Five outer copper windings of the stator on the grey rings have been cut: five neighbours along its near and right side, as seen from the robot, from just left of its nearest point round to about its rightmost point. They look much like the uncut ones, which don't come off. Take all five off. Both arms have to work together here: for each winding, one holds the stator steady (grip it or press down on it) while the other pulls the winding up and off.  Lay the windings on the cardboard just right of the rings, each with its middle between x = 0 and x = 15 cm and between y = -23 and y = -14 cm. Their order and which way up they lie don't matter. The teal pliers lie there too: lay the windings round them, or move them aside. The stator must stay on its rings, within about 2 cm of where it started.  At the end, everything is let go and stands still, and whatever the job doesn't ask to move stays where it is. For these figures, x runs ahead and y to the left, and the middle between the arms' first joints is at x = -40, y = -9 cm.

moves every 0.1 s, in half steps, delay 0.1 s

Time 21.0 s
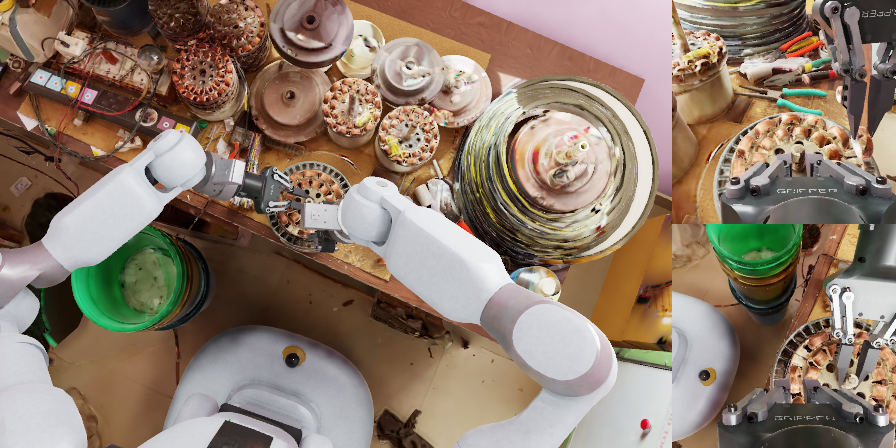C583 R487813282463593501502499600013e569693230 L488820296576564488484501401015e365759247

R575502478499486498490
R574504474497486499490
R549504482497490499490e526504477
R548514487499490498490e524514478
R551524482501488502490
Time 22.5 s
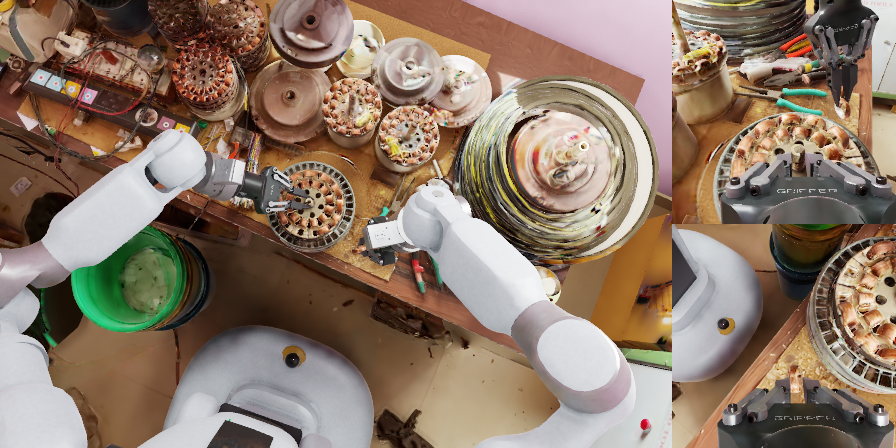C583 R512830275464593493478499598013e576701224 L488820296576564488484501401015e365759247

R499516498
R499516496
R499516496
R499516496
R499512496
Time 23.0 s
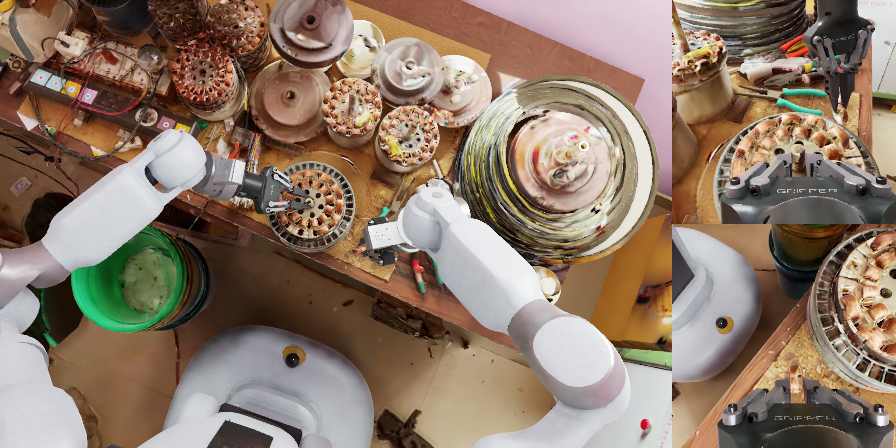C583 R512833275464593493478499598013e576703225 L488820296576564488484501401015e365759247

R499508496497498499514
R499506496497498499511
R499504496500498500509
R498504494
R498504494
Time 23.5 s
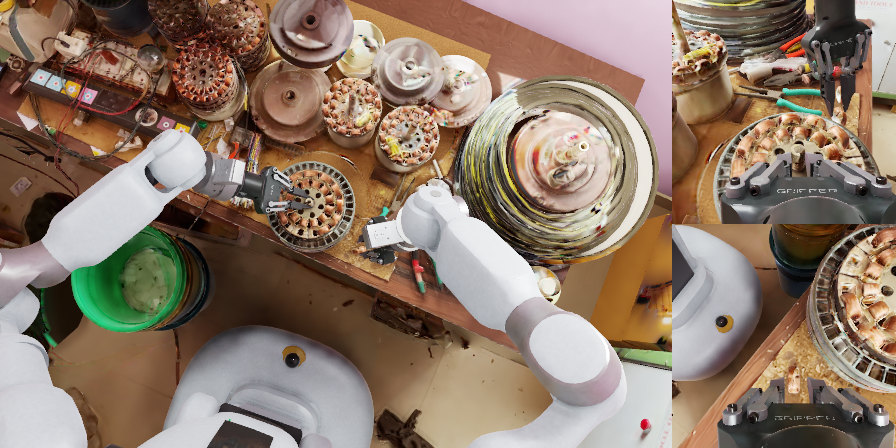C583 R512834275464593492478499597023e575703225 L488820296576564488484501401015e365759247

R499502496
hold
hold
R499478498501496497500
R499456498502492493500
R492424509505486488500
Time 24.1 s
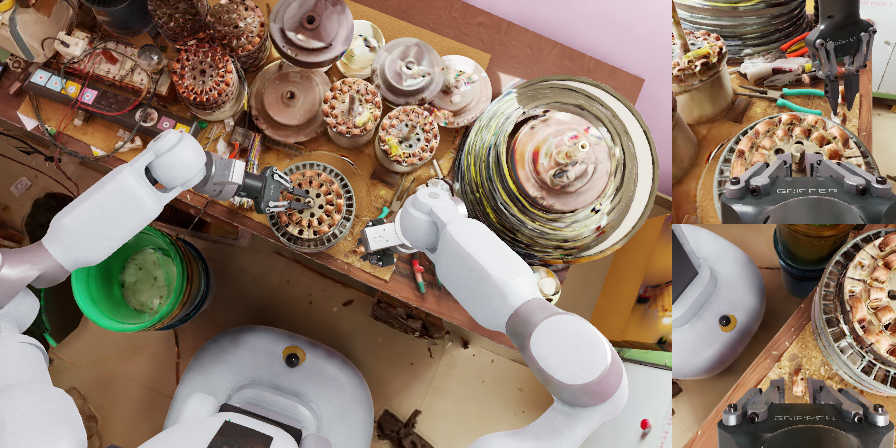C583 R512830274467594492475500597023e574701226 L488820296576564488484501401015e365759247

R483406514506482486500
R459424523507478487500e475460521
R445452530507478487500e460484534
R443472524505484490500
R448486527505488490500
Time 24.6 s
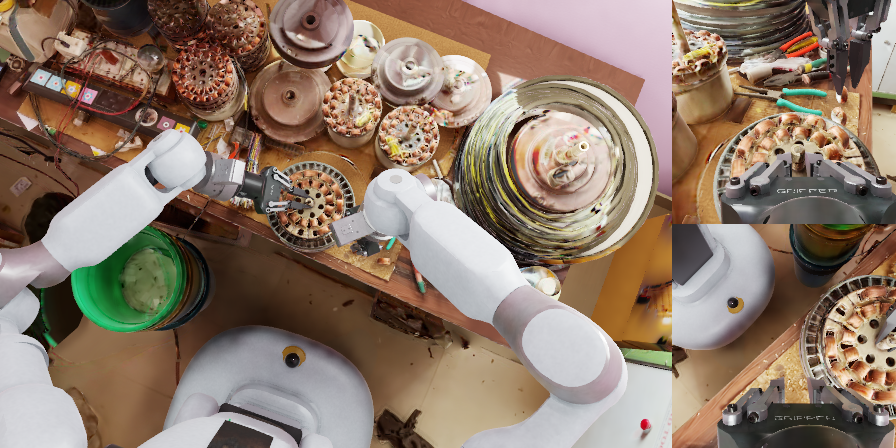C583 R502816279479597491459500591023e568692231 L488820296576564488484501401015e365759247

R457496528503490491500
R457502524504490492500e467524527
R476502516503494495500e489528512
R481510506
R488518510
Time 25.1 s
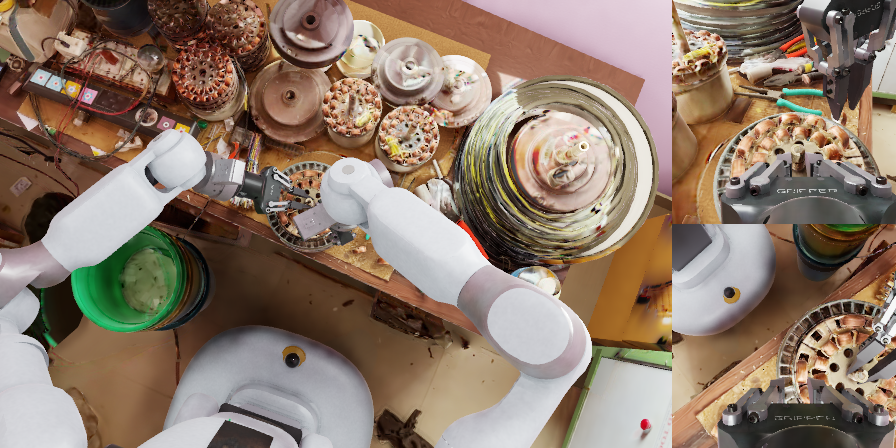C583 R495816283486599492453500588023e561695237 L488820296576564488484501401015e365759247

R490520507
R494512506e502526499
R499510504e509528495
R499510503
R501512502
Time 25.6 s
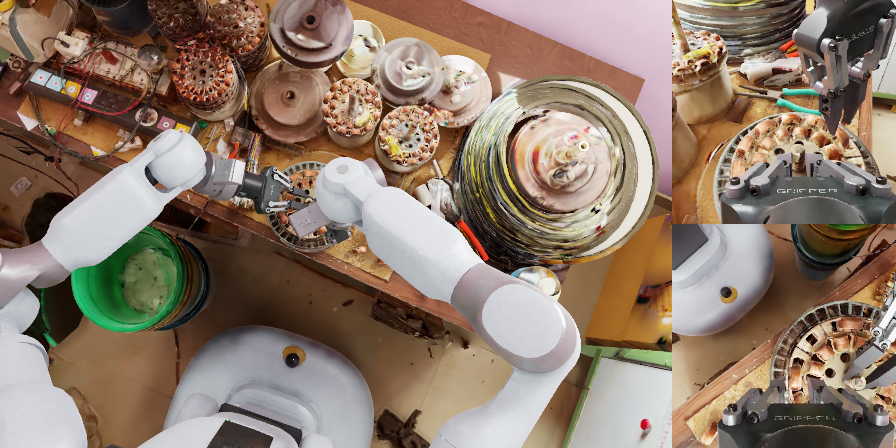C583 R493820284486599492453500588023e560700237 L488820296576564488484501401015e365759247

R501510502
R499510503
R501510502e507526496
R501506502e509524495
hold
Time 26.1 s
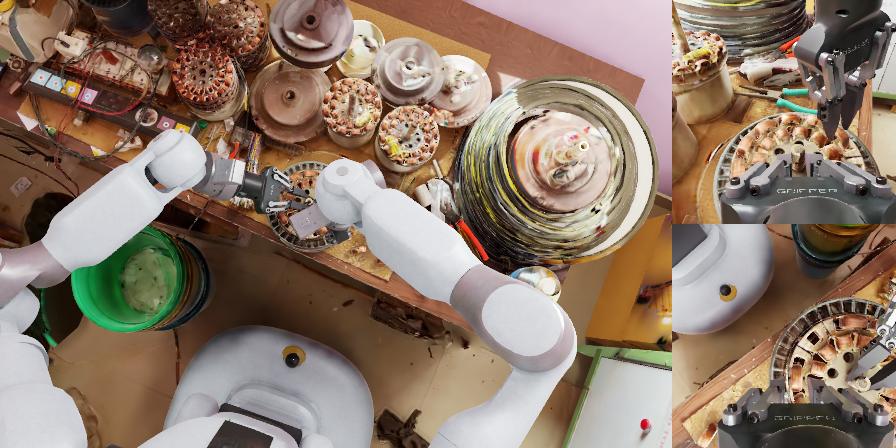C583 R494822284486599492453500588023e561703237 L488820296576564488484501401015e365759247

hold
hold
hold
R501502502500500500478
R501502502500500500478
R500500500500500500486
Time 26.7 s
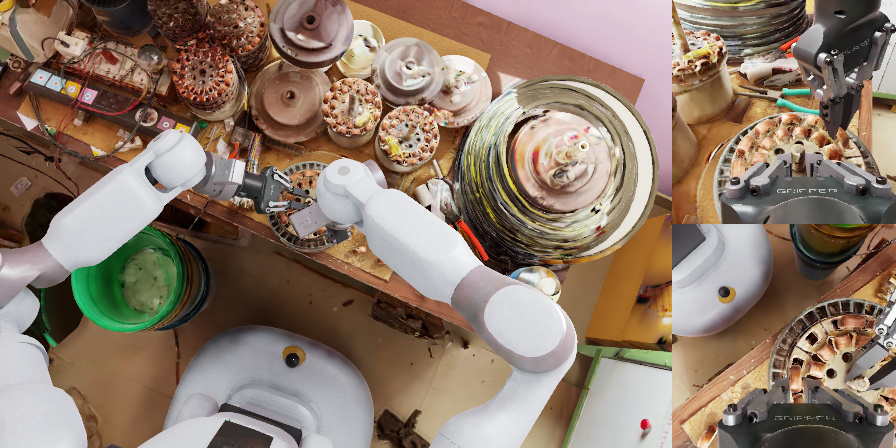C583 R493822284485599492453500588012e561704237 L488820296576564488484501401015e365759247

R500500500500500500489
R500500500500500500489
R500500500500500500489
R500490500
R500480500
R500472500
R499468503
R499466503e514500491
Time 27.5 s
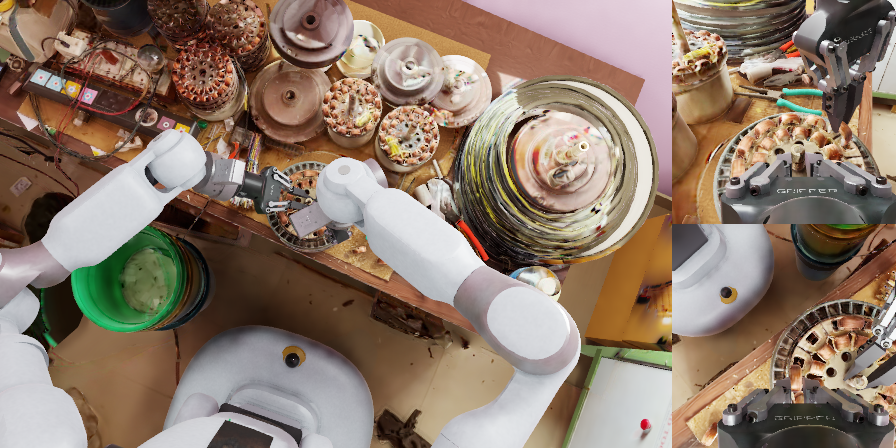C583 R494819284486599492453500588012e562703236 L488820296576564488484501401015e365759247

R499462503e515502489
R496476501
R496490501
R499496503
R499496503
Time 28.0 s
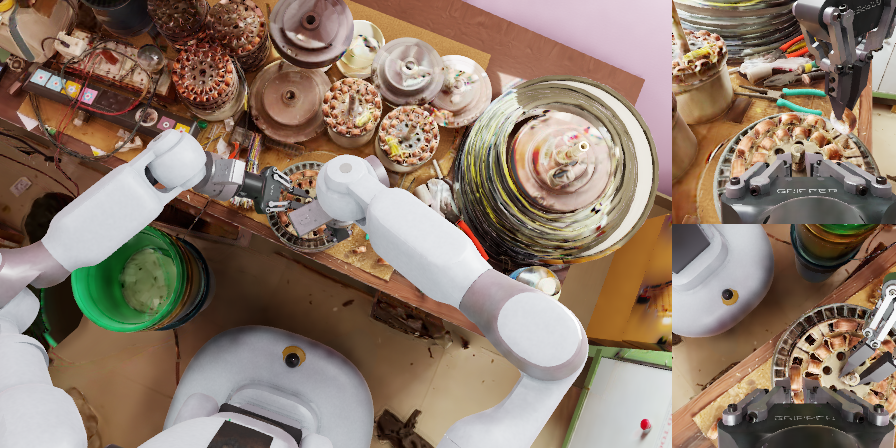C583 R493814284485599492453500588012e564702235 L488820296576564488484501401015e365759247

R499496503
R499496503
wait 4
R523500495500490500490
R544498488500480500490
R569500485500476500490
R572500481500474500490
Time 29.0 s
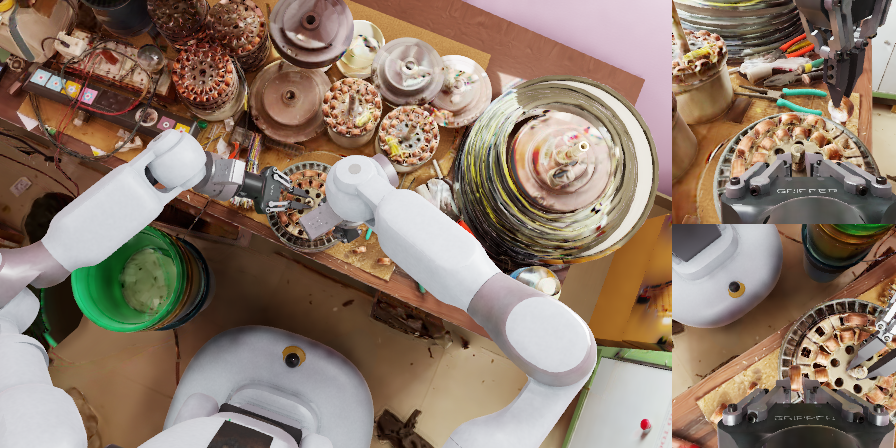C583 R500813282486599491442499582013e567701232 L488820296576564488484501401015e365759247

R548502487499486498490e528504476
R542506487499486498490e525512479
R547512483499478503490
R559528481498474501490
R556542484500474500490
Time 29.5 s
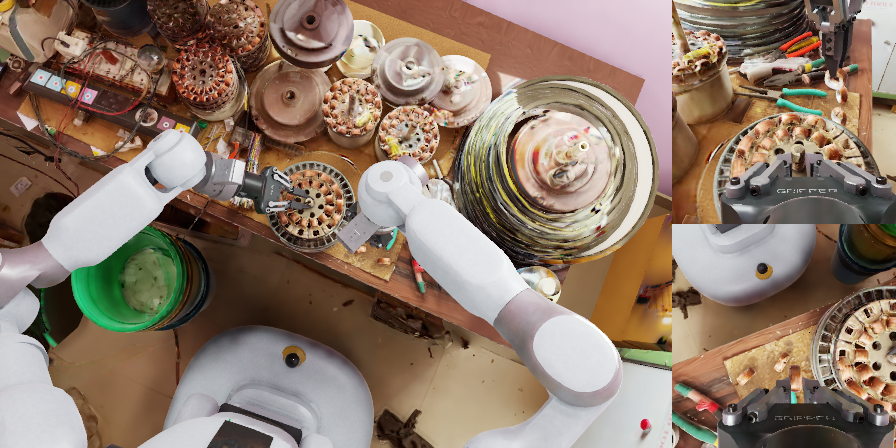C583 R514815279489599489427500568013e573702227 L488820296576564488484501401015e365759247

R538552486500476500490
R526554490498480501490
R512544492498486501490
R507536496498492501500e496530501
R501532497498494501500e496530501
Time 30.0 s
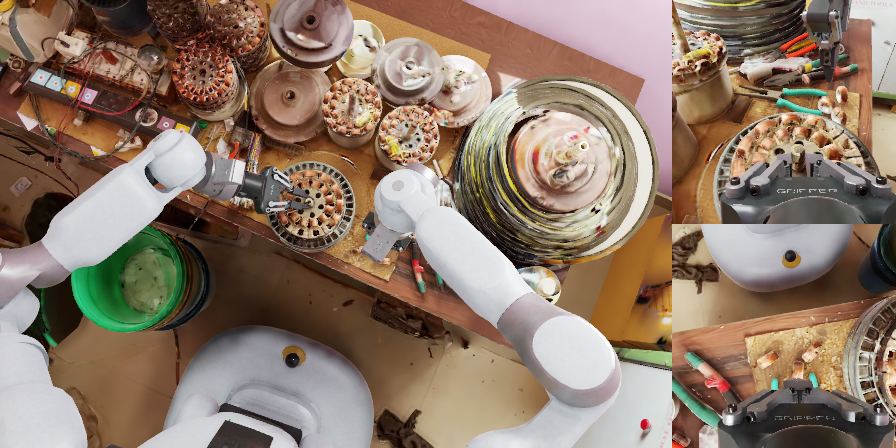C583 R521826277491599487417500555000e574706226 L488820296576564488484501401015e365759247

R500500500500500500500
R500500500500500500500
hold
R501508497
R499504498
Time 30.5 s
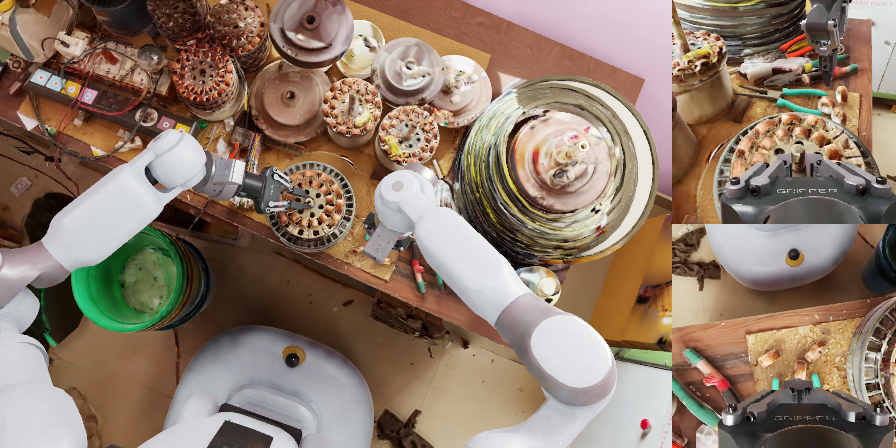C583 R521827277491599487416500555000e574708226 L488820296576564488484501401015e365759247

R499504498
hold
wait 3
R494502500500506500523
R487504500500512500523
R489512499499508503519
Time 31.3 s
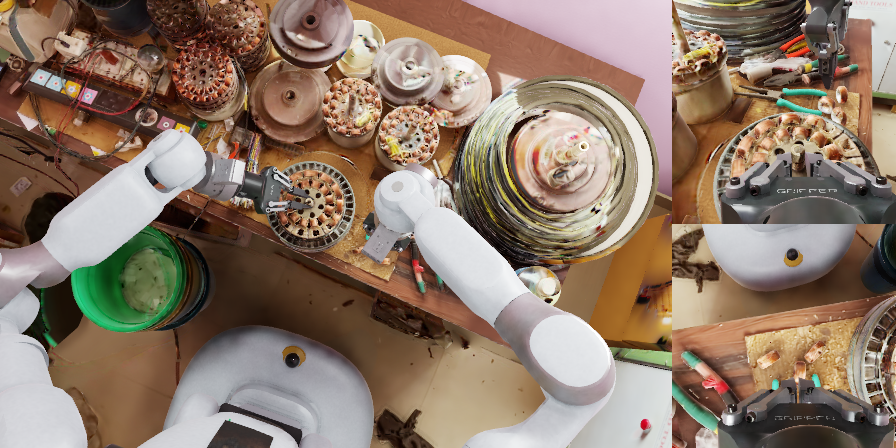C583 R520828277491599487419500558018e574709226 L488820296576564488484501401015e365759247

R494518500499502503506
R500520500
R500512500
R500510500
R501510502
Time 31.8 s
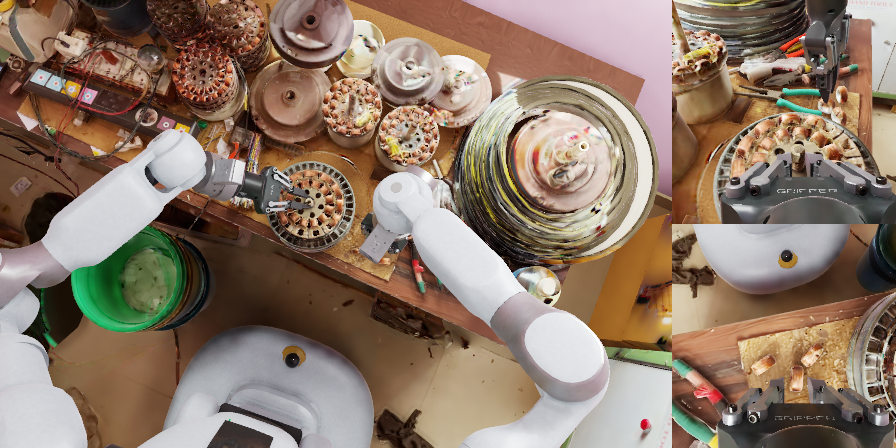C583 R519832277489599487419499559023e573711226 L488820296576564488484501401015e365759247

R500512500
R500512500
R499512498
R502508499
hold
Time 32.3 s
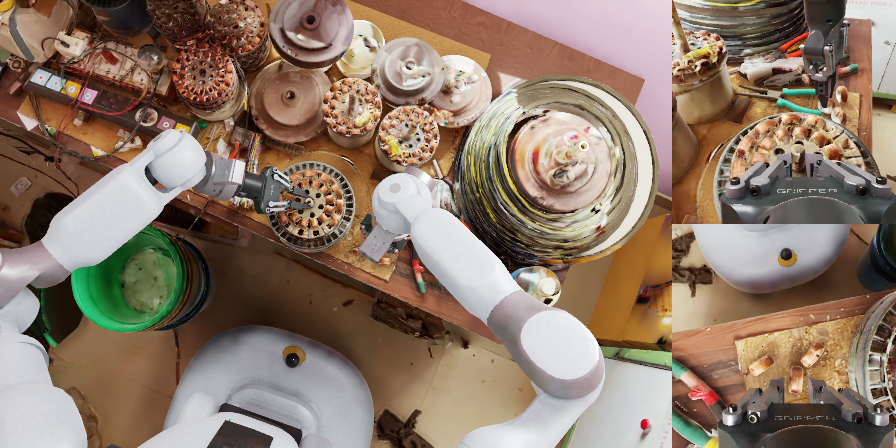C583 R519835277489599486419499559023e573712227 L488820296576564488484501401015e365759247

hold
hold
hold
R498500501500500500477
R498500501500500500477
R500500500500500500486
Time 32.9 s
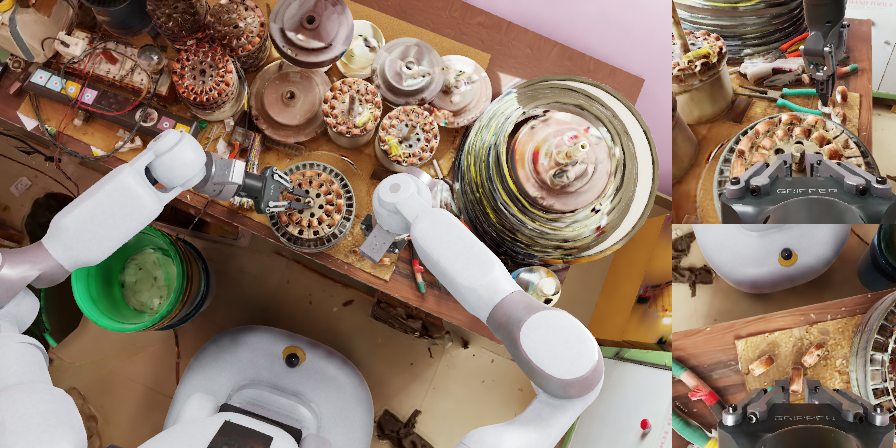C583 R519835277489599487419499559013e573712227 L488820296576564488484501401015e365759247

R500500500500500500488
R500500500500500500488
R500500500500500500488
R500488500
R502478499
R504468499
R506466500
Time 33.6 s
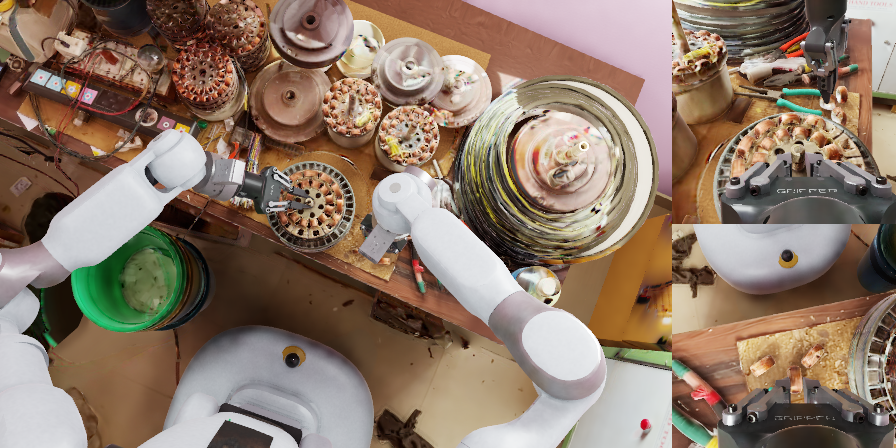C583 R520832277490598486419500559013e573711227 L488820296576564488484501401015e365759247

R504476501
R503490501
hold
hold
R501506497499498498490
R503514497501496497490
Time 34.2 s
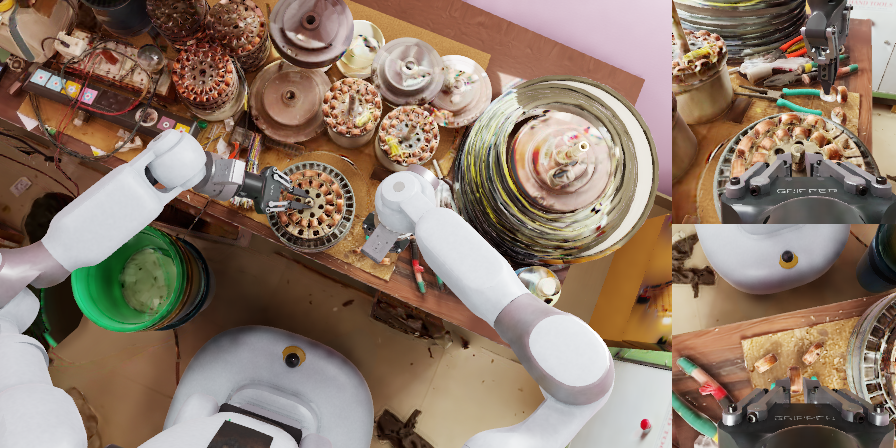C583 R520829277490599487419500559013e574710226 L488820296576564488484501401015e365759247

R503518497
R503514497500496500490
R502512499
R500514500
R499514498
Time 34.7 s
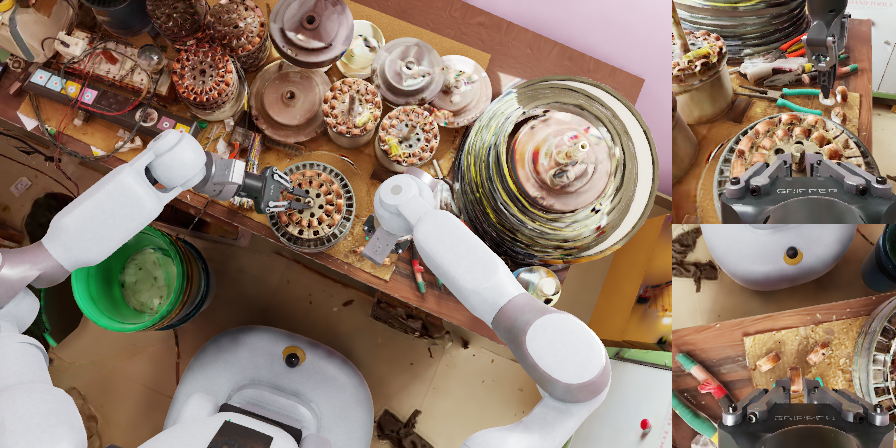C583 R521833277491599487417500556013e574711226 L488820296576564488484501401015e365759247

R499514498
R500508500
R500504500500500500514
R501502502500500500511
R500502500500500500509
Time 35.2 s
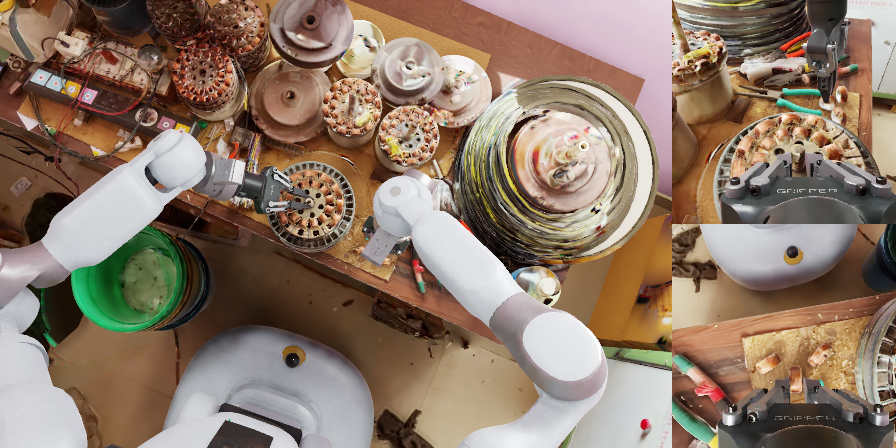C583 R521835277491599487418500557021e573712226 L488820296576564488484501401015e365759247

hold
hold
hold
R500476500504500499500
R500450500505500496500
R490416509512498492500
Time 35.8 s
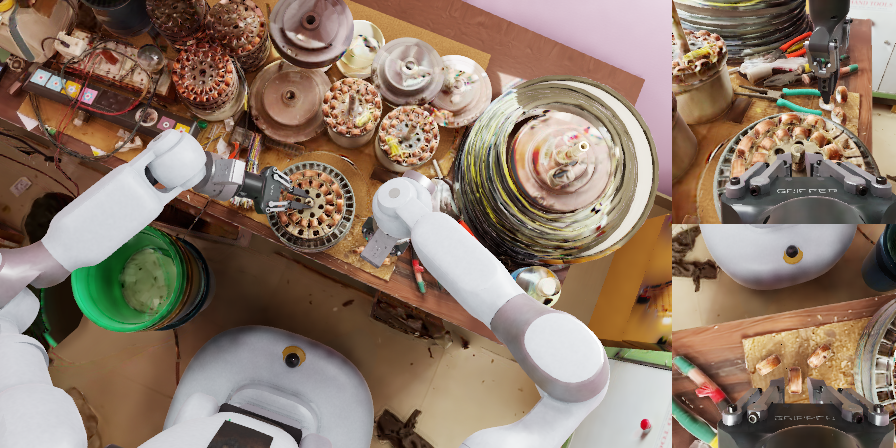C583 R521831276492599488418500557023e574710226 L488820296576564488484501401015e365759247

R474400519516496491500
R454424527516494491500e494474508
R443456533514496491500e478498522
R435476527511496494500
R438486530511496494500
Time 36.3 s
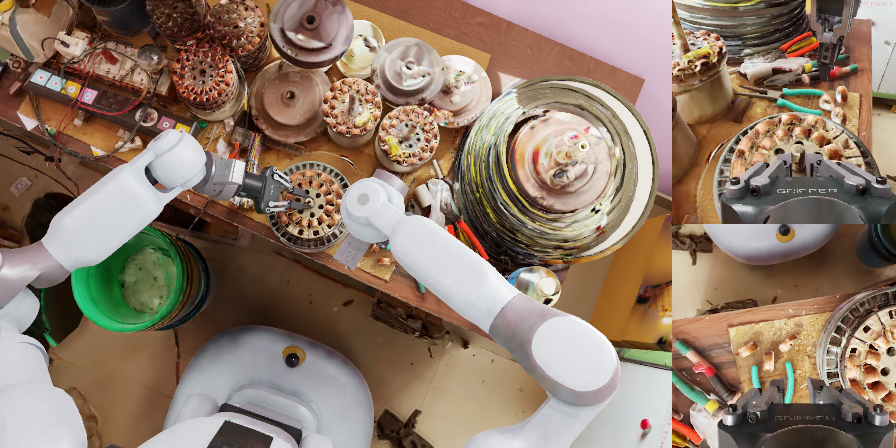C583 R511816283501600501416500555023e572703229 L488820296576564488484501401015e365759247

R445494532509496495500
R454498527507498496500
R473500519
R483510512504500499500
R488518510
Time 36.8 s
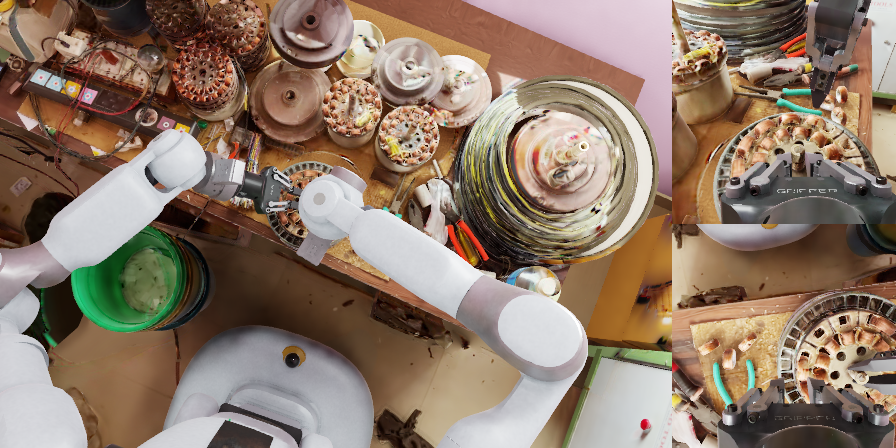C583 R501815289504600507415499553023e564705235 L488820296576564488484501401015e365759247

R489522506
R495514504e492522502
R499510503e498520501
R500510500
R503510501
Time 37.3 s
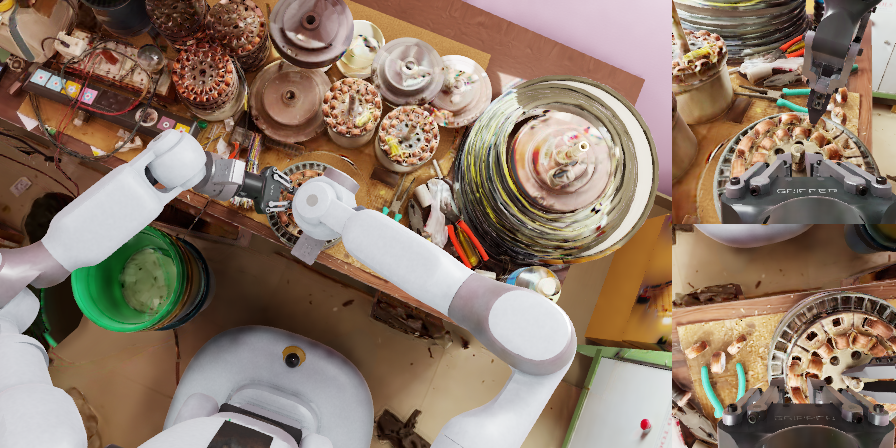C583 R499819289504600507415499553023e562708236 L488820296576564488484501401015e365759247

R501512502
R503512501
R503512501
R501508502
Re499512498
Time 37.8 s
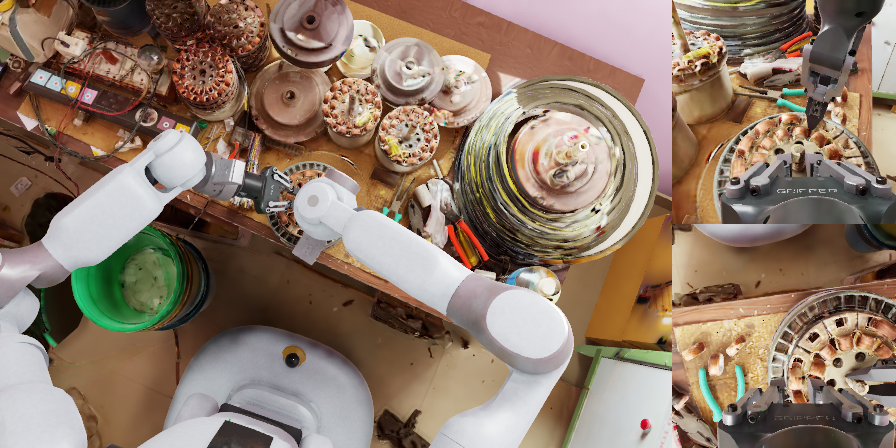C583 R499822289504600507415499553023e562710236 L488820296576564488484501401015e365759247

Re501512497
hold
hold
hold
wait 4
R502500499499500498478
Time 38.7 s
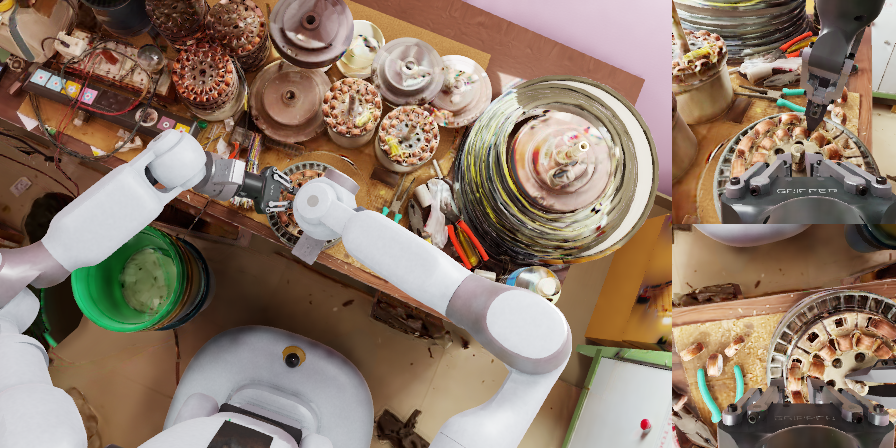C583 R499822289504600508415499553023e562711235 L488820296576564488484501401015e365759247

R502500499499500498478
R498500501500500500487
R498500501500498500489
R498500501500500500489
R498500501500500500489
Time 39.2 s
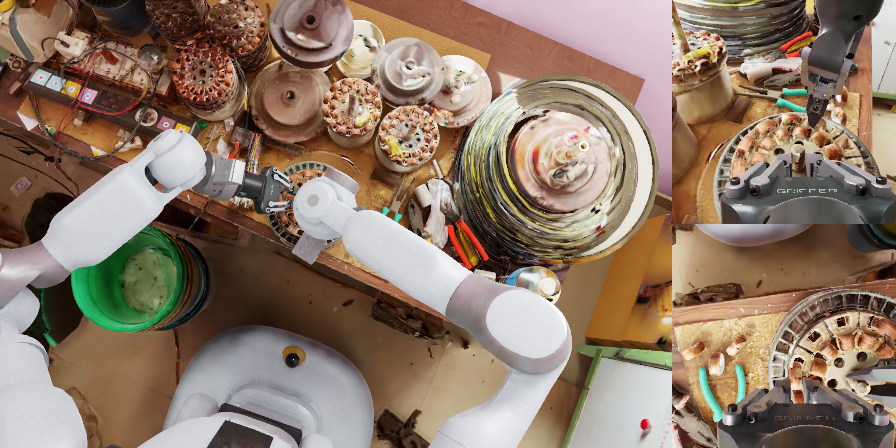C583 R500822289504600507415500553013e562711235 L488820296576564488484501401015e365759247

R498490501
R498480501
R498472501
R499468503
R503466501
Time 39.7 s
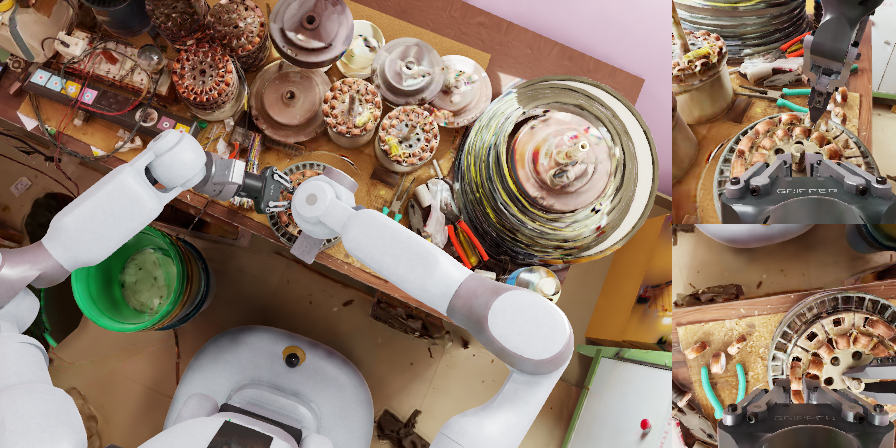C583 R499818289504600507415500553013e562709235 L488820296576564488484501401015e365759247

R503464501
R503476501
R501490502
hold
hold
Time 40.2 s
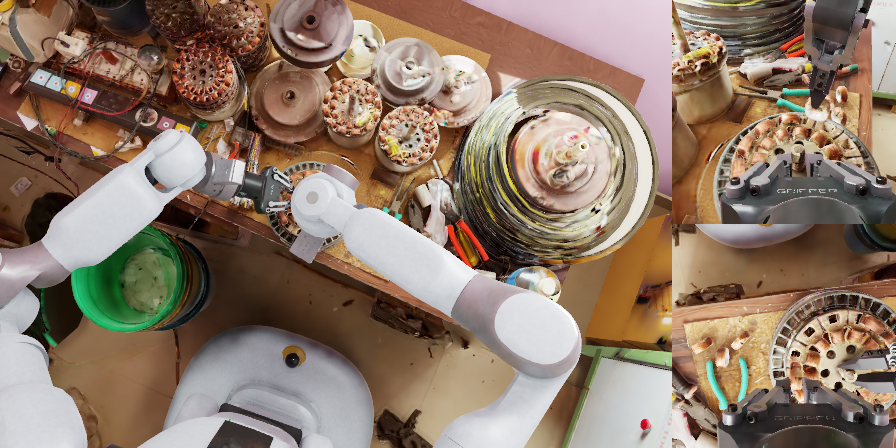C583 R499814289504600507415500553013e565706234 L488820296576564488484501401015e365759247

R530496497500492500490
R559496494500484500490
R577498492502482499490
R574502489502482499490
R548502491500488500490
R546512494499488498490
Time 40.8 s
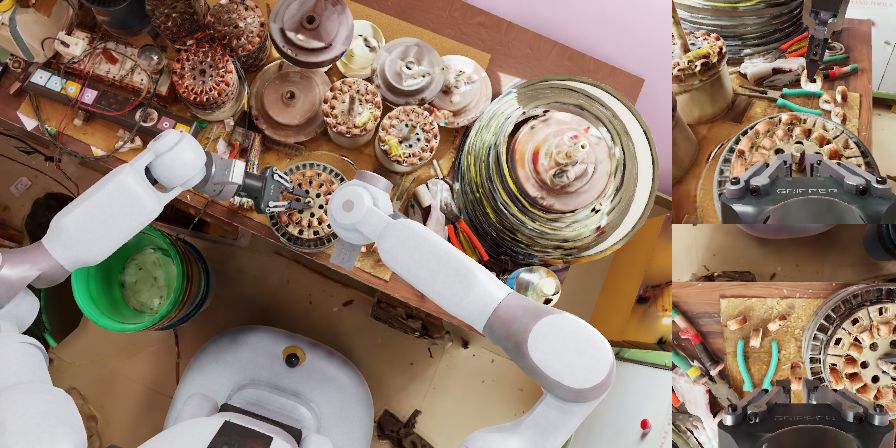C583 R514814287503600508409500540003e573704227 L488820296576564488484501401015e365759247

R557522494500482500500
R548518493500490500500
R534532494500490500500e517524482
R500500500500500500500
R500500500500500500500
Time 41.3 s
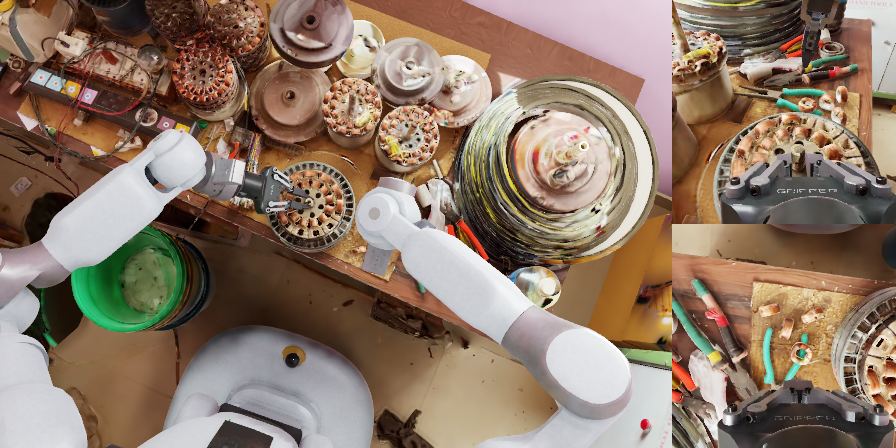C583 R523819285503600507405500532000e578705223 L488820296576564488484501401015e365759247

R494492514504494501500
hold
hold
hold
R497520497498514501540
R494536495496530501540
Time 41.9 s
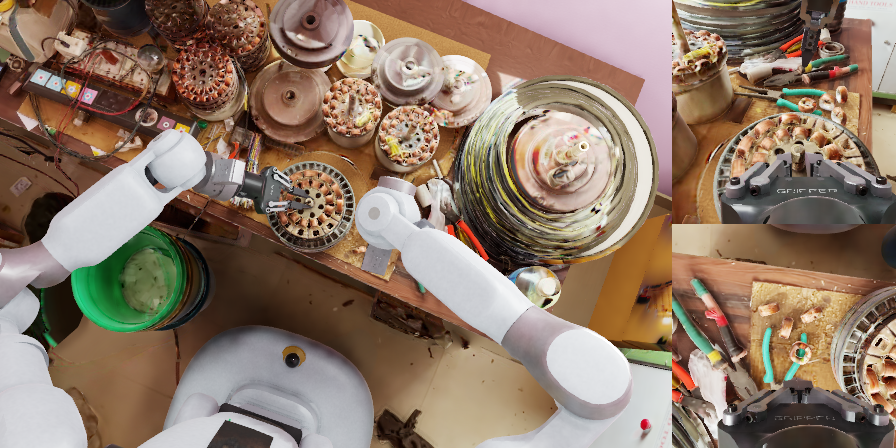C583 R522819287503600509406499534008e577707223 L488820296576564488484501401015e365759247

R491544497496536501533
R489542499496536501513
R491540499496528501500
R494534500498520501500
R496520501500512500500e496526499
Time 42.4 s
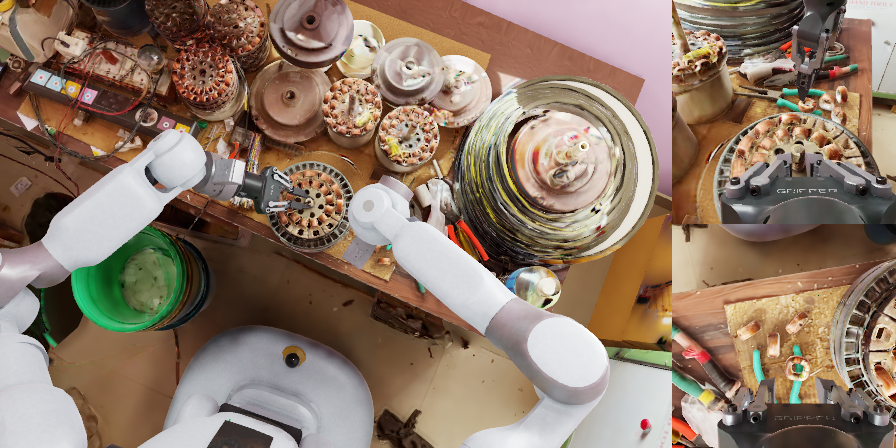C583 R520829286504600505419500558040e574714225 L488820296576564488484501401015e365759247

R496516501e497522499
R499516503
R501516502
R499510503
R498508501
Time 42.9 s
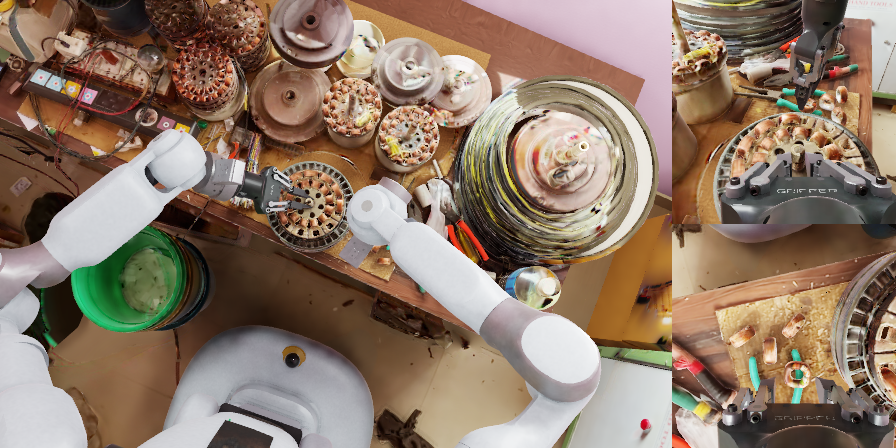C583 R519833286504600505420500560040e573718225 L488820296576564488484501401015e365759247

R501510502
R500512500
R500514500
R498512501
R501506502
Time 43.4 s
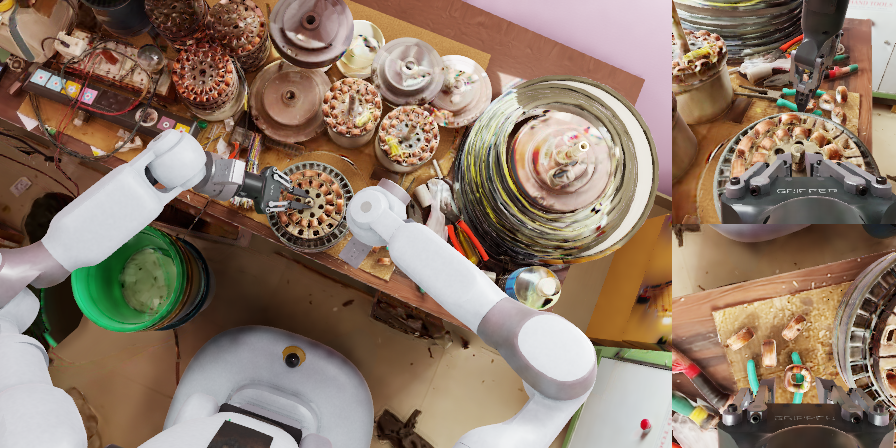C583 R519836286504600505420500560040e572719226 L488820296576564488484501401015e365759247

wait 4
R496500499
R491500499
R493500498500498500461
R495500497498498501461
R499500498498500501472
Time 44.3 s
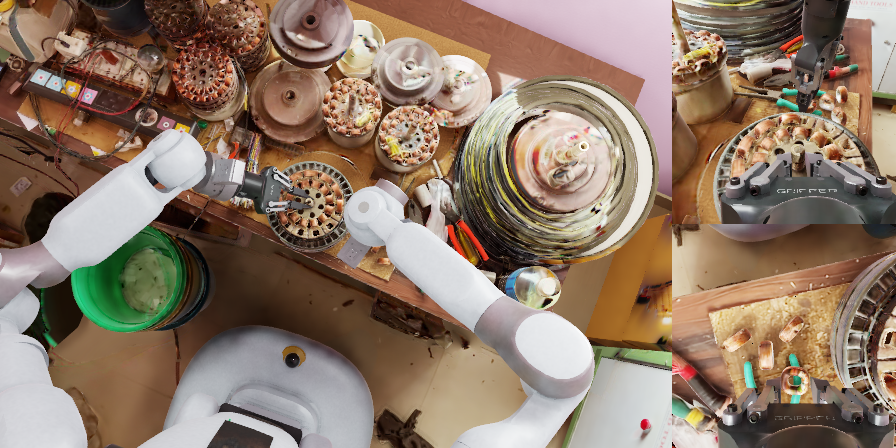C583 R519836286503600505419500559027e572719226 L488820296576564488484501401015e365759247

R500500500500500500475
R500500500500500500475
R499500498500500500474
R499492498
R499484498
R503478501
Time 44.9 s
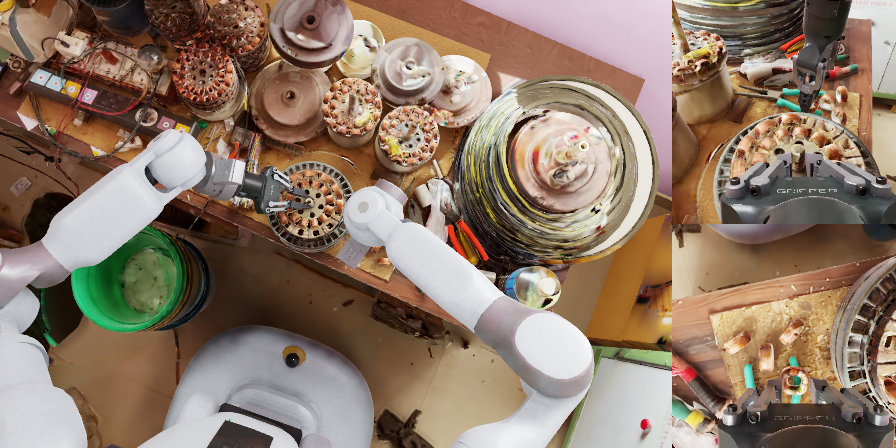C583 R518835286503600504419500559027e572719226 L488820296576564488484501401015e365759247

R503476503
R501484504
R501492502
hold
hold
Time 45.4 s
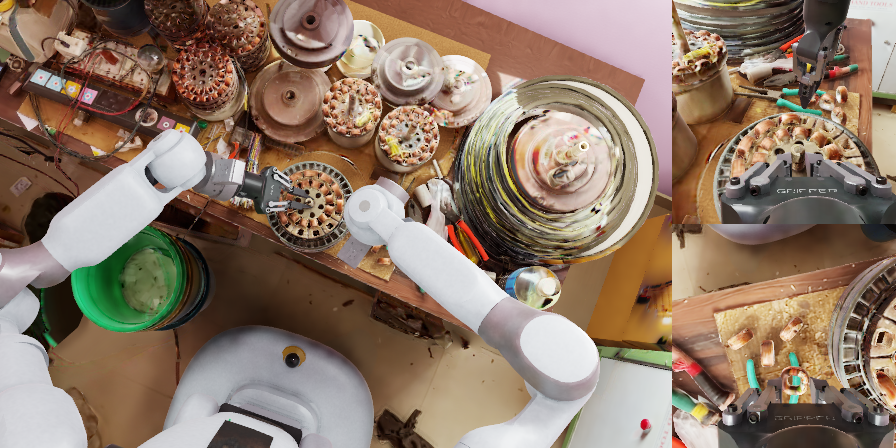C583 R519832286503600505419500559027e572717226 L488820296576564488484501401015e365759247

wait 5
R503500522504486499490
R506498544506472498490
R507498556507466496490
R509500554507468496490
R506500534503480497490
R507506527503484497490
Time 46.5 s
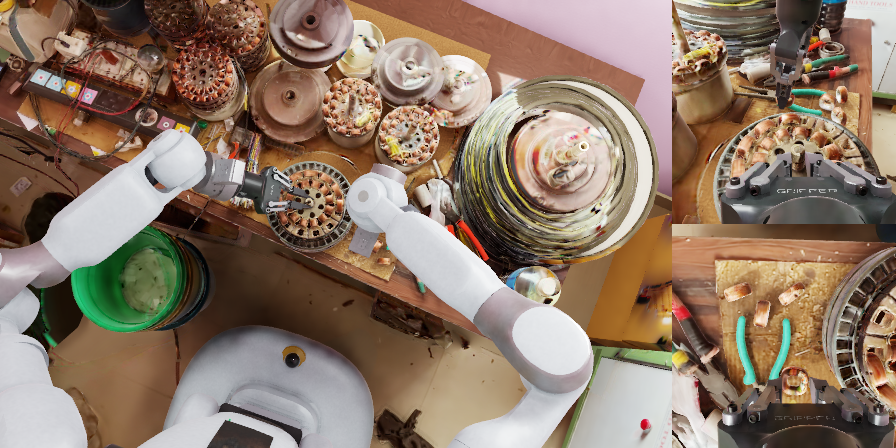C583 R520831297504599510407500537027e570716229 L488820296576564488484501401015e365759247

R503512529504480499490e493512504
R504512518502486499490e494514502
R500516506
R497516503
R496518501
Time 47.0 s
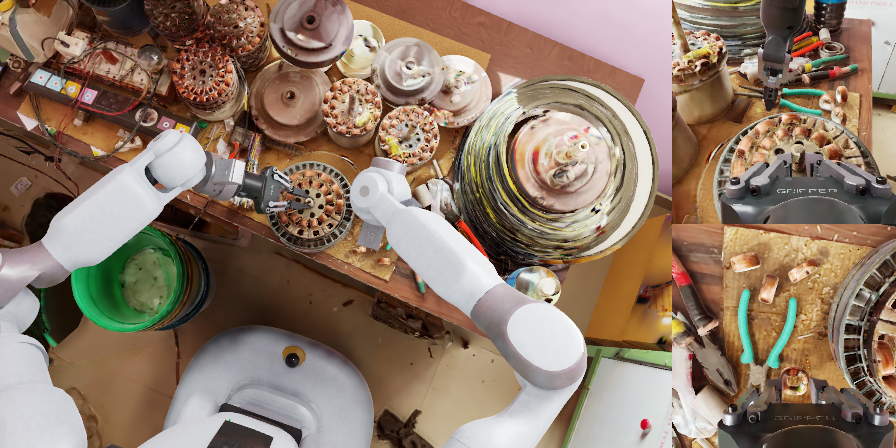C583 R521834301503599513404499529027e569717230 L488820296576564488484501401015e365759247

R498512501
R499512498
R500514500
R499516498
R499516498
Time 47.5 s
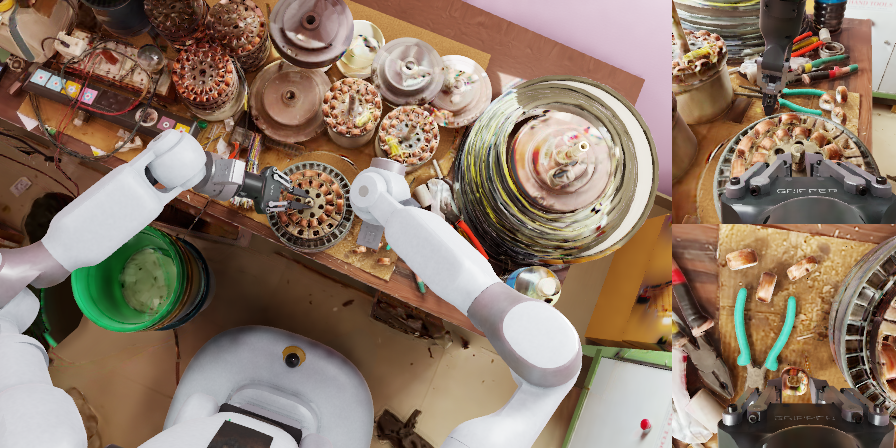C583 R521836301503599513404499529027e568719230 L488820296576564488484501401015e365759247

R497512499500500500514
R497508499500500500511
R497504499500498500509
R497504499
R499504498
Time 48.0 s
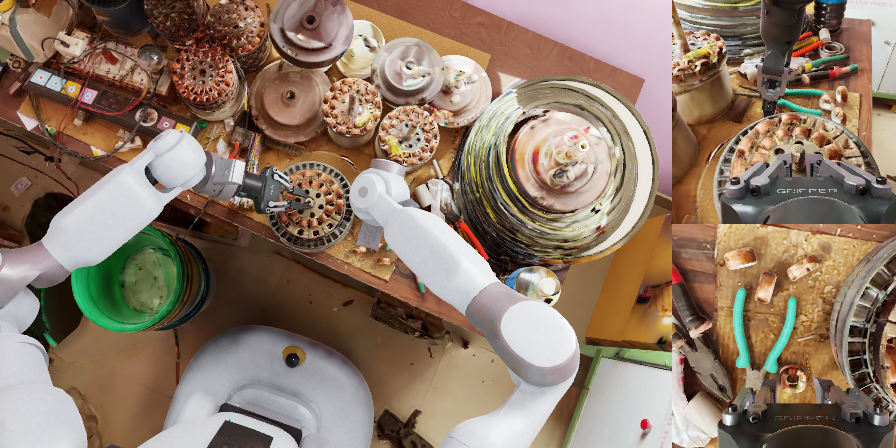C583 R521837301503599513404499528036e568719230 L488820296576564488484501401015e365759247

R497502499
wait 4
R500476500502496499500
R500452500506492498500
R499418503510488497500
R492398502512484498500
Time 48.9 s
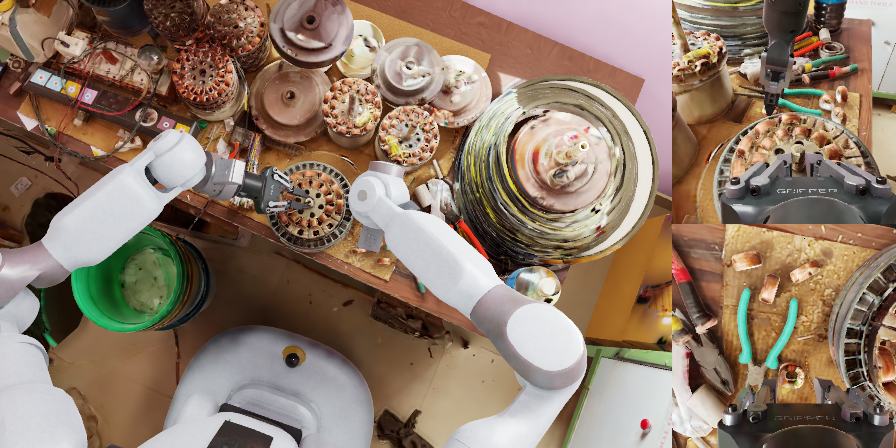C583 R521830300504599516403500523036e570715229 L488820296576564488484501401015e365759247

R461404498516478499487
R436422489518476498487e517478486
R424460480513480500491e502504499
R434486483509486501500
R449502485506490498500
